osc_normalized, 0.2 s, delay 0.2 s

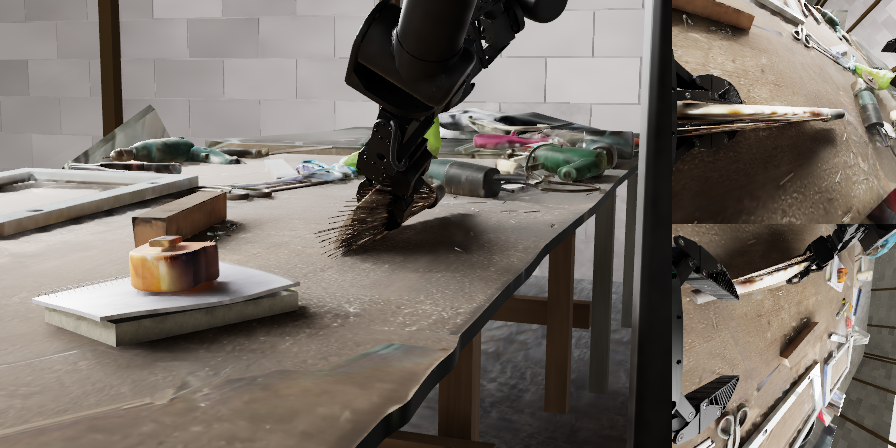R 225 -377 175, 55 61 -57, 81 -57 17, 101. L 213 -68 35, 25 -72 -65, -87 12 -47, 19. Camera -23 1308 243, 21 -96 -16, -98 -21 0

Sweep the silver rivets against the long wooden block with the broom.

[0.000, 0.000, 0.000, 0.000, 0.000, 0.000, -0.90, 0.021, -0.008, -0.004, 0.000, 0.000, 0.000, 1.00]
